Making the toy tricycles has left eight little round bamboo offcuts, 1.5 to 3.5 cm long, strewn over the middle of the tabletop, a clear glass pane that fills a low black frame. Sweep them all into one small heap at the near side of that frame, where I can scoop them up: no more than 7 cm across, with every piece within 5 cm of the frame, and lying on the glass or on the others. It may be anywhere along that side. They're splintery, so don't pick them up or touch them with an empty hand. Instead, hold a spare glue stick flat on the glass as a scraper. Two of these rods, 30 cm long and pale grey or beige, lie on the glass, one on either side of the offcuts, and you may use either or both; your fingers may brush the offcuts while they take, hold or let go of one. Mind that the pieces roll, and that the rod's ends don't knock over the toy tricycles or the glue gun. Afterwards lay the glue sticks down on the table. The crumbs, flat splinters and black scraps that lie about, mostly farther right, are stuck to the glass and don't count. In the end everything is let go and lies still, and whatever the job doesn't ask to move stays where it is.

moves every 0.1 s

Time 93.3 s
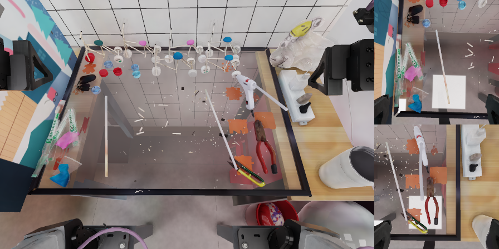C563 R569570300501589545600499500090 L432568301499588548600499502090

L500508504498499500460
L500517508496499499460
L499542519491497498461
L499561531487496498481
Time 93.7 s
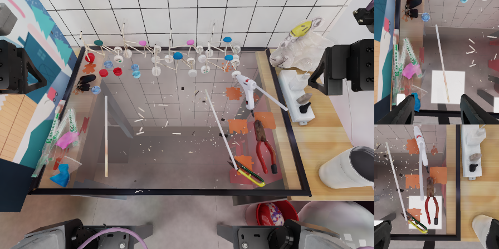C563 R569570300501589545600499500090 L432576303500591541600498504038

L498573539485495498490
L497574543486494498500
L496571544488494498500
L497570543489494499500
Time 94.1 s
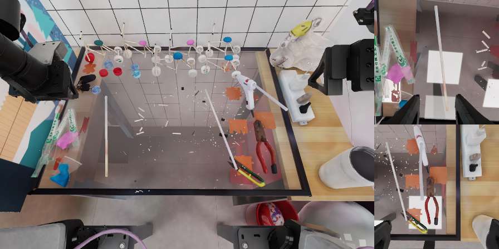C563 R569570300501589545600499500090 L431602314502598521600496508033

L498572543488494499500
L499573541487493498500
L499566539488494498500
L498556538491494499500
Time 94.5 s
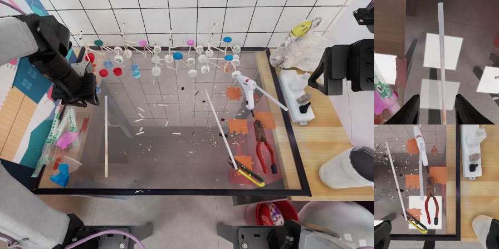C563 R569570300501589545600499500090 L431627325504600503599496515033

L499537529494496500500
L501524520496497500500
L501510511
L502503505
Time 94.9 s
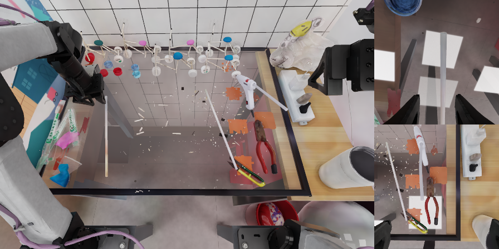C563 R569570300501589545600499500090 L431635331504600500598496518033

L502501502
L502502500
L502502500
L502502499
L502502499
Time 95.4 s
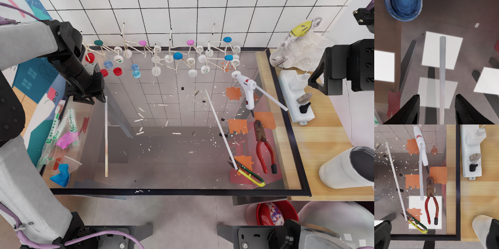C563 R569570300501589545600499500090 L431635332504600500598496518033

L502502497
L501501497
L500500498
hold
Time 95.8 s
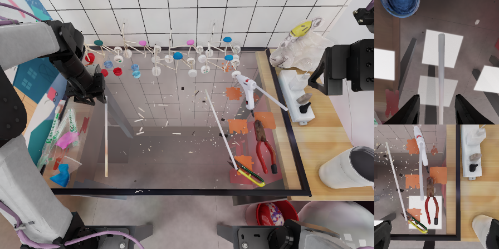C563 R569570300501589545600499500090 L431636332504600499598496518033

hold
hold
hold
L501504500498500497500
L503508500495500494500
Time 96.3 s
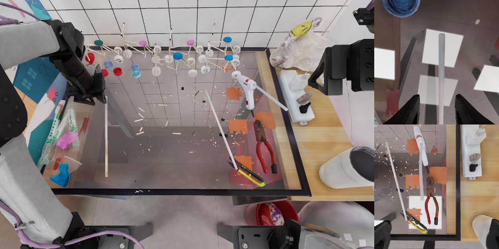C563 R569570300501589545600499500090 L431636332504600498598496518033

L505513499492500490500
L507515497490500486500
L507513495493500487500
L505510494496500491500
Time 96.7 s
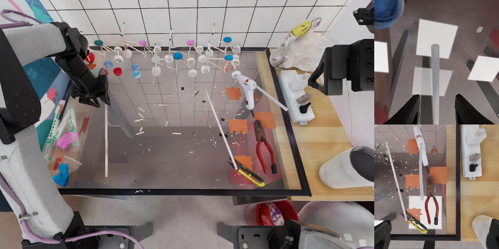C563 R569570300501589545600499500090 L432641333512599490598490519033

L503507493498501494500
L504507495499501495500
L503509495499501496500
L502511495499501496500
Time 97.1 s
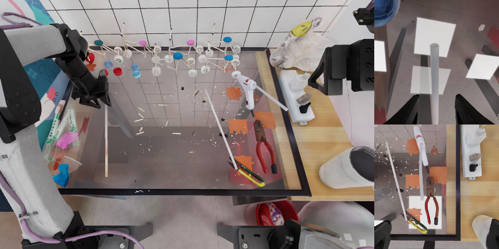C563 R569570300501589545600499500090 L433642332513599489598489519033

L502512495499501496500
L502512496499501496500
L502511496500500497500
L502511496500500497500
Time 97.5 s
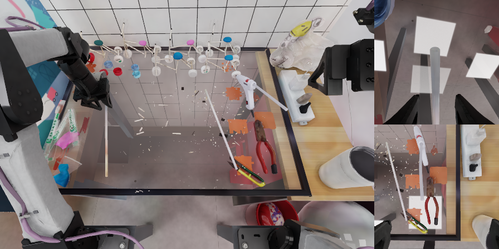C563 R569570300501589545600499500090 L433644332514598488598489519033

L502508497500500497500
L501507497500500497500
L501507497500500497500
L501507497500500497500
L501507497500500497500
L501507497500500497500
L502507497500500497500
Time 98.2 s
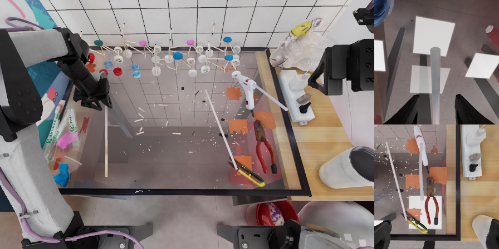C563 R569570300501589545600499500090 L433644332515598489597488519033

L502507496
L502507495
L502507495
L502507495
L502507495
L502507495
L502505495499501498467
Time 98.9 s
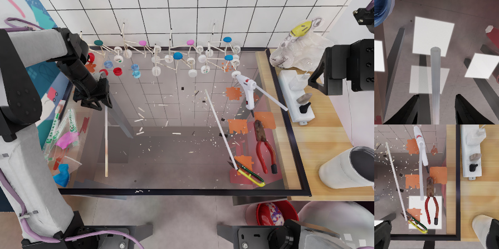C563 R569570300501589545600499500090 L433645332515598489597487519023

L502503495499501498467
L503502497499501498487
L503502497499501498495
L503502497499501498495
L503502497499501498495
L504487498499498498495
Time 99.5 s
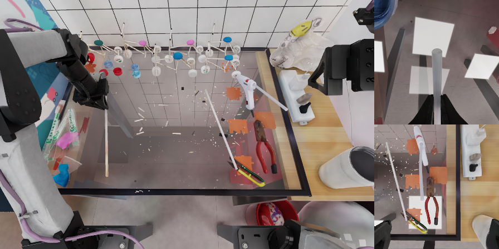C563 R569570300501589545600499500090 L433645332515598489597487519006

L505473499499496498495
L506463502498488498495
L507455507498481498495
L509462510499471498495
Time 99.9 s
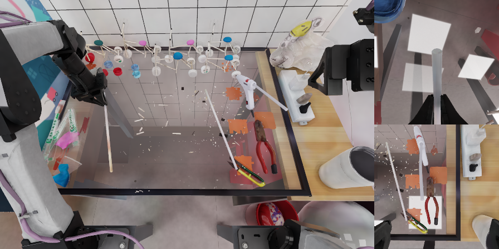C563 R569570300501589545600499500090 L434639334518598489595486530006

L512472509498464497495
L515480508498458497495
L517481511500454498495
L519481514503453499495
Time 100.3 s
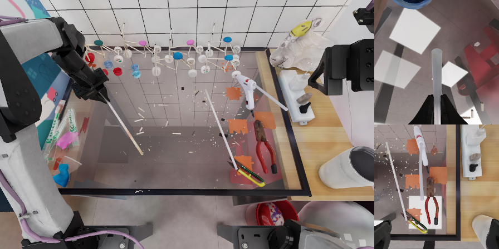C563 R569570300501589545600499500090 L437639335522597492576488563006

L520479517505452499495
L519477521507451500495
L518477523508451500495
L518479522507451501495
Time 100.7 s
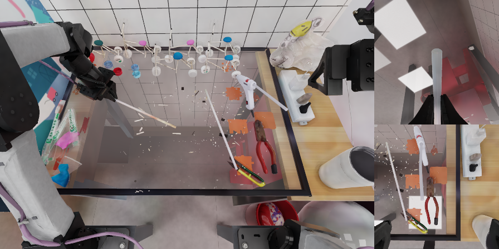C563 R569570300501589545600499500090 L443638337522597502542488590006

L517480522507452501495
L513484520507460501495
L507487517507469502495
L500491513506479502495
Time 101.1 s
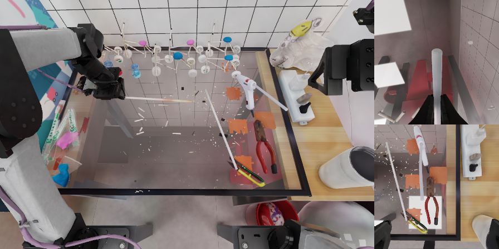C563 R569570300501589545600499500090 L448639340520597510509488599006

L497493511506487503495
L497490510506492503495
L497488508505496503495
L498486507505497503495
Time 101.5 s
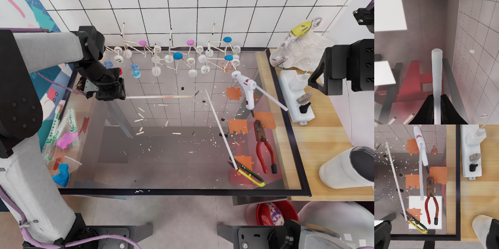C563 R569570300501589545600499500090 L447641341519597513501487599006

L498486505504498503495
L498486505504498503495
L499486504504499503495
L499486504504499502495
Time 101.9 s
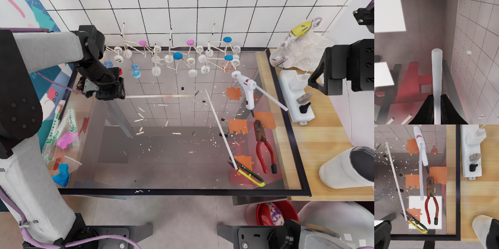C563 R569570300501589545600499500090 L447640342518597514501486599006

L500488503503499501495
L499492502
L499498501
hold
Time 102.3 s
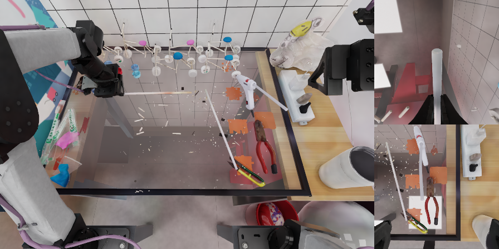C563 R569570300501589545600499500090 L447637342517597517500483599006

hold
L500505500500500502495
L500509500500500504495
L500513500500500505495
L500516499499500506495
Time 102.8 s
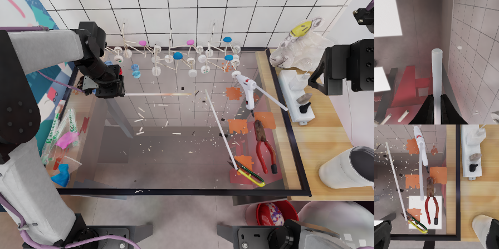C563 R569570300501589545600499500090 L447638342513598517501482598006

L499517500499500505495
L498518500499499504495
L498520499499499503495
L498521498498499503495
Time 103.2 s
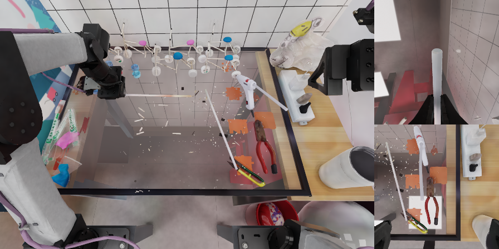C563 R569570300501589545600499500090 L447640343510598519501481598006

L499520498497500502495
L499520498497500502495
L500520495497500501495
L500520492497500501495
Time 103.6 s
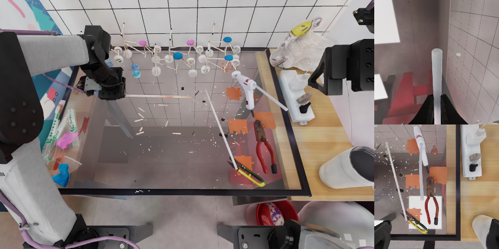C563 R569570300501589545600499500090 L447641343508598520501480598006

L500518485496501501495
L500514481497501501495
L499510472497502501495
L499505466498503502495
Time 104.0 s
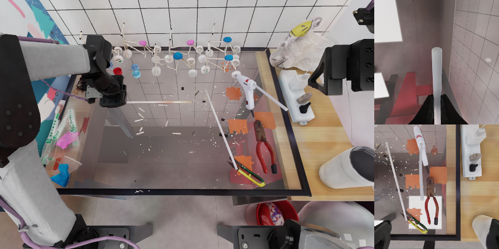C563 R569570300501589545600499500090 L447645337509598518500482598006

L499502464499503502495
L499502465500504502495
L499503467501504502495
L500504467501504502495
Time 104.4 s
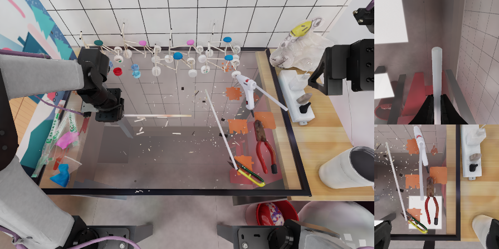C563 R569570300501589545600499500090 L447645324508598516501484599006

L500504468501504502495
L500504468501504502495
L500504467500504502495
L500504466500504502495
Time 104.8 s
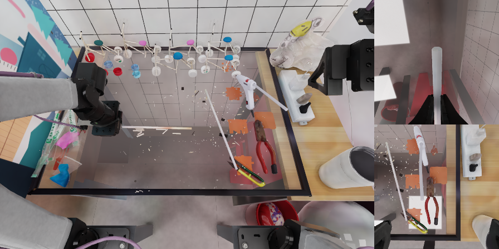C563 R569570300501589545600499500090 L447645314507598517503482598006

L500504465500504502495
L499504465500504502495
L499504465499504502495
L500504465499504502495
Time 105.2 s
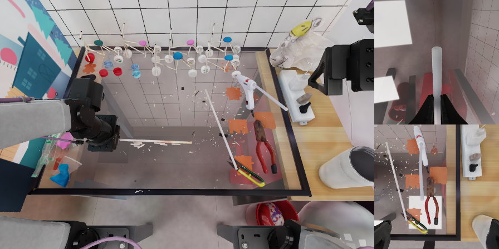C563 R569570300501589545600499500090 L447645301507598518505482598006

L500504465499504502495
L500504464499505502495
L499504464499504501495
L499504464499504501495
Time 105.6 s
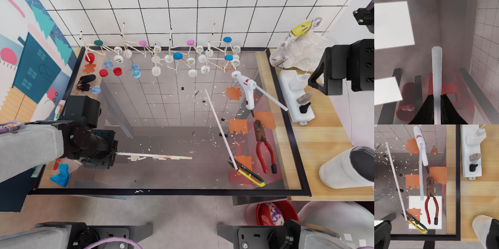C563 R569570300501589545600499500090 L447645290507598519507481598006

L500504465498504502495
L500504466498504502495
L500504473497504502495
L499505478497503501495
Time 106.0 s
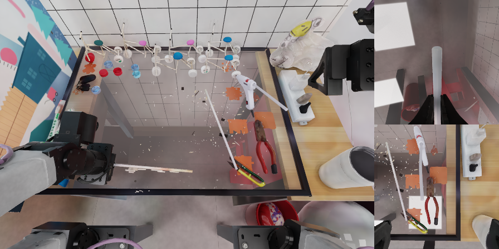C563 R569570300501589545600499500090 L447644282506598521509479597006

L500494490496505500495
L502484498496508499495
L508478514496515499495
L514475528497520498495
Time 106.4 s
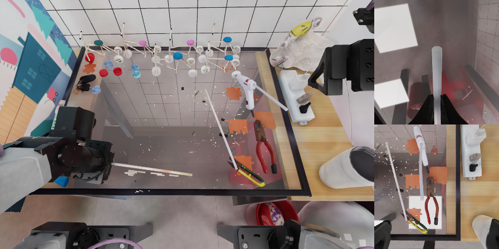C563 R569570300501589545600499500090 L447639284507598519516480597006

L525485542496530499495
L535496547494537499495
L544502552494543499495
L549502554496545499495
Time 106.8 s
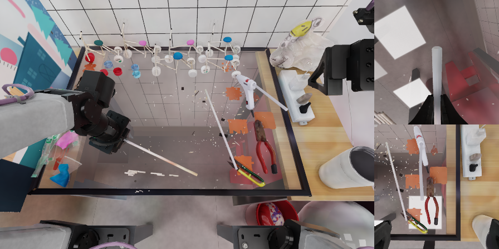C563 R569570300501589545600499500090 L458636302512598513548483586006

L555501551497546499495
L559501546497546499495
L562504538495546500495
L564505532494546501495
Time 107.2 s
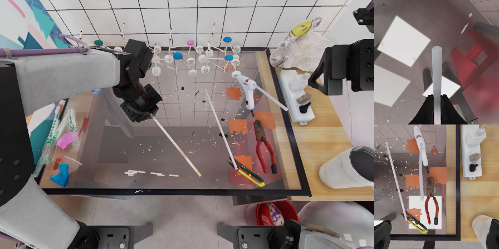C563 R569570300501589545600499500090 L478635321516598509581482556006

L564507523494545501495
L564508516493544502495
L547512505493536502495
L532517498494527502495
